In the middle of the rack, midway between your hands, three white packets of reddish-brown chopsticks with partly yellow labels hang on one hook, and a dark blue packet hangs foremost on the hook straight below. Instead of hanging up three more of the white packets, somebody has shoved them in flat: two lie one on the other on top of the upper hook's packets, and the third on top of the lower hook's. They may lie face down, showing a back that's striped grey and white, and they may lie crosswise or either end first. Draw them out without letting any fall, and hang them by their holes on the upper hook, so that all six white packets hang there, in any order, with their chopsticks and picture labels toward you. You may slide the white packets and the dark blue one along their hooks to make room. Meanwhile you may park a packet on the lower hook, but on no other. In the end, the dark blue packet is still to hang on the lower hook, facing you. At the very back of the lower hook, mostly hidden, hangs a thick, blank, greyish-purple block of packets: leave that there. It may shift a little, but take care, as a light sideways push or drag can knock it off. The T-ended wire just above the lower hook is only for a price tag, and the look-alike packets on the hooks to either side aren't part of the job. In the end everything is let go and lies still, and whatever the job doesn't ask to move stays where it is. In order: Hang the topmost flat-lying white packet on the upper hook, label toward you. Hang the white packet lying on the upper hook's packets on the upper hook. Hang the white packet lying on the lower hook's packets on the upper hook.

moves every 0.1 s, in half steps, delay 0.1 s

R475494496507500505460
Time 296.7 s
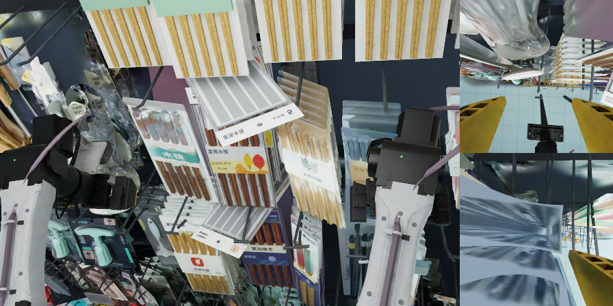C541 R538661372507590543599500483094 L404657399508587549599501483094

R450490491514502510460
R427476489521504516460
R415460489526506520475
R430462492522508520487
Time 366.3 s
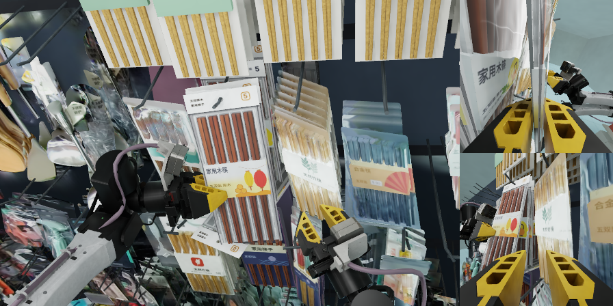C541 R503647369466460585593496536028 L469642380600499492492471405009

L501504508
L501504506
L501504506
L501504506
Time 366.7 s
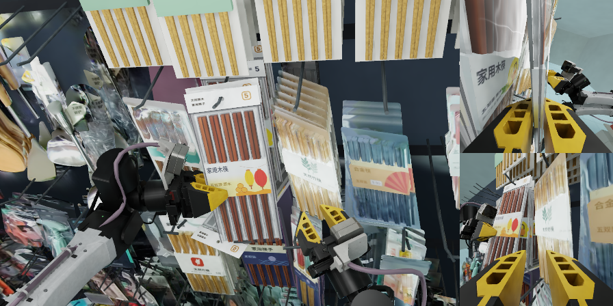C541 R503647369466460585593496536028 L469643380600500492492472404009

L501504506
L501504506
L501504504
L500502502
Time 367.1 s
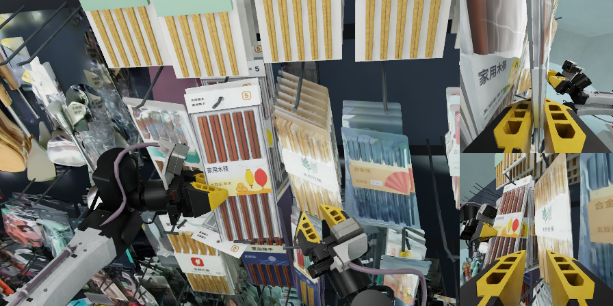C541 R503647369466460585593496536028 L469643381600500493493473404009

L500502502
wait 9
L500502502498500500514
L500502502498500500510
L500502500498500500506
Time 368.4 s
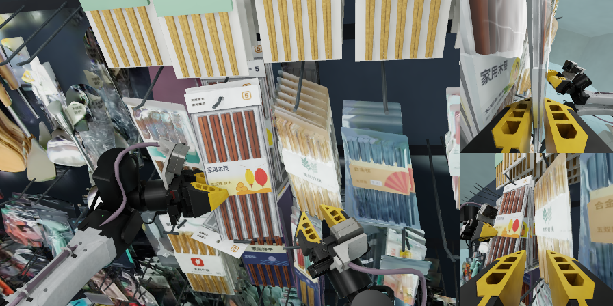C541 R503647369466460585593496536028 L469643381600500494494472404020

hold
L499498494
L499498494
L499498494
R490502510501502492500 L485496495502498498500
R479506518501506484500 L473494497502492498500
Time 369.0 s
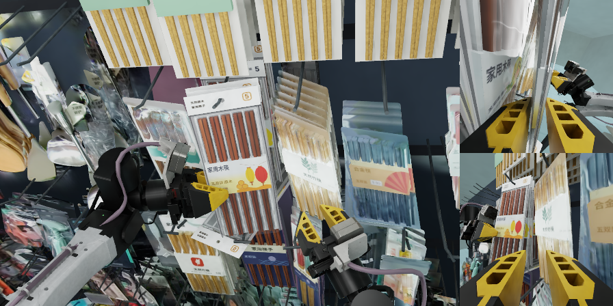C541 R503647368465460585593496536028 L469643382600500495495471404019

R470508528500512476500 L457492496502484498500
R472504534503520469500 L445494490502480498500
R468492534507526462500 L439500489504478501500
R466482535511530457500 L441506488507476505500
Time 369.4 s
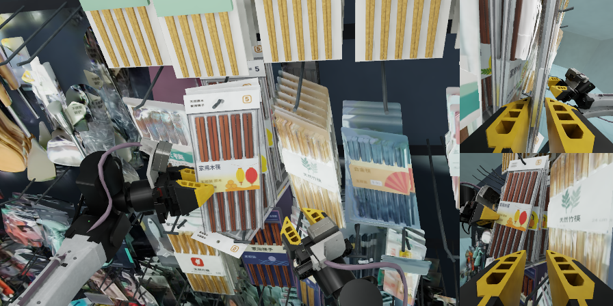C541 R493652373459469586591484538028 L460640383600499508507472404018

R466482535510534454500 L454512484521484513500
R467482532510536454500 L468512479534490518500
R468484528510536452500 L478502478549498522527
R468484524510536452500 L479486475561502522527
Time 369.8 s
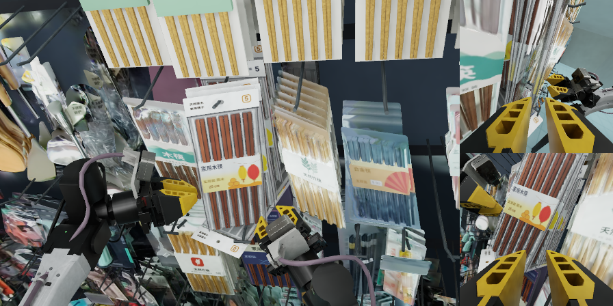C541 R484654376458477588588464532028 L454644382598508517518469407025

R467488518510536452500 L481482473567506522512
R466488516510536452500 L481484473567510522500
R468492512508538452500 L481486473567512522500
R469492508508536454500 L480488477567512522500
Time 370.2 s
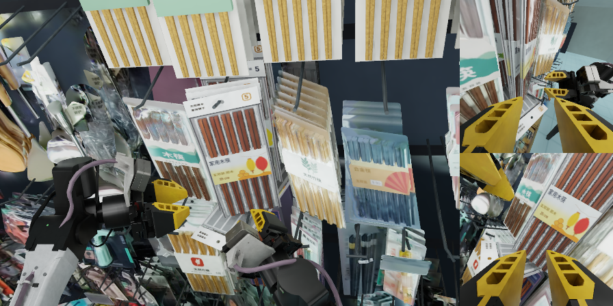C541 R473657377462486591577441523028 L450644378597518518521488403044

R470498501508536454500 L480492481563514523500
R473494497510534455500 L481492483561514522500
R473498495510534455500 L481492487558516520500
R474504492508534456500 L483494487554514519500
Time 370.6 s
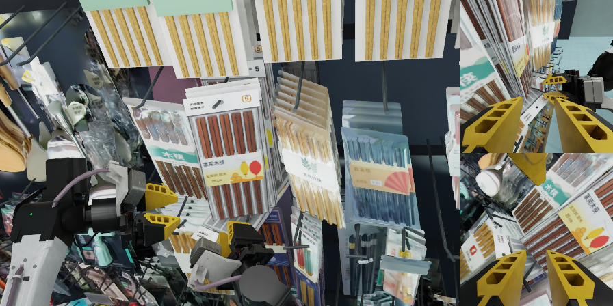C541 R462663375469494595558419514028 L446644374594528519516510402044

R474514490508532456500 L491492494545514510500
R476518490506532456500 L497492496533510504500
R478526490506530454500 L502492498520508500500
R479530487506530454500 L503492495512506498500
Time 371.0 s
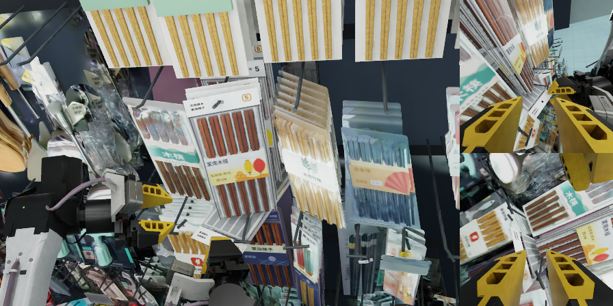C541 R456669372476498597539408507028 L444644374593531519512525404044

R481534487506528456500 L503492495509506496500
R484536489504528457500 L503492495508506497500
R493520495503522469500 L503492495507504495500
R493514495501522473500 L503492495505504495500
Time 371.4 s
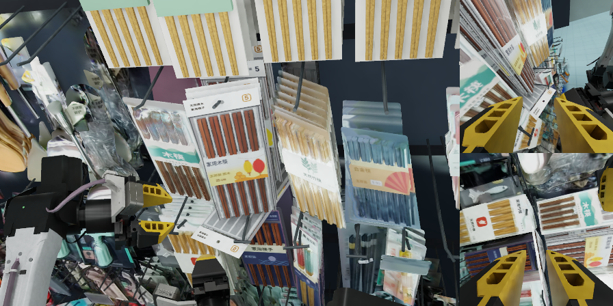C541 R451677369485500599515401502028 L444644374593531520511528405044

R489508496502520479500 L503492495505504495500
R487508496503516485500 L503494493503504495500
R492500510502516487500 L503494493503504495500
R493490519503516491500 L503494495503504495500
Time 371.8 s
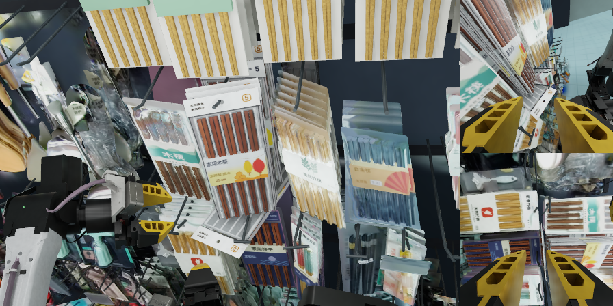C541 R450681368492501600502400501028 L444644374593531520511528405044

R491486520501512496500 L503494495503504495500
R496486521502508500500 L503492493503504495500
R500484524502508502500 L503494493503504495500
R499484527501506504500 L503492493503504495500
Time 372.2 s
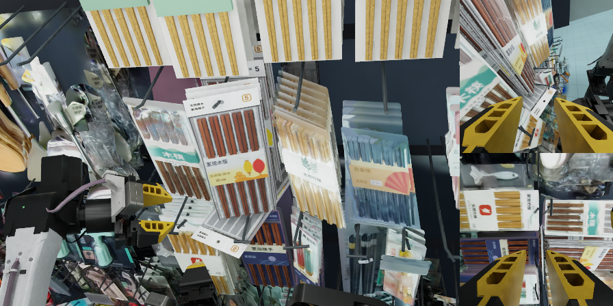C541 R449681369496501600497400501028 L444644374593531520511528405044

R495482527501504504500 L503492495503504495500
R493480528501502506500 L503492495503504495500
R494480523501502508500 L503492495503504495500
R491484518501500508500 L503492495503504495500
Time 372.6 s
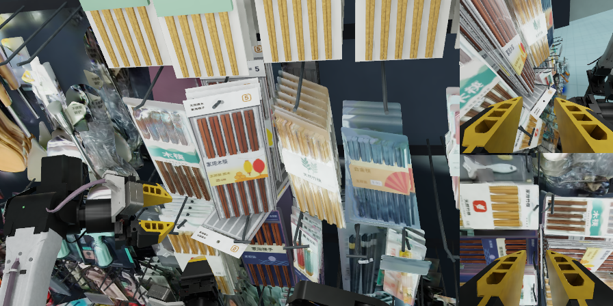C541 R450680372498501600495400501028 L444644374593531520511528405044

R492484514501500508500 L503492495503504495500
R492484512501500508500 L503492495503504495500
R492484512501500508500 L503492495503504495500
R494484511504502509500 L503494495503504495500
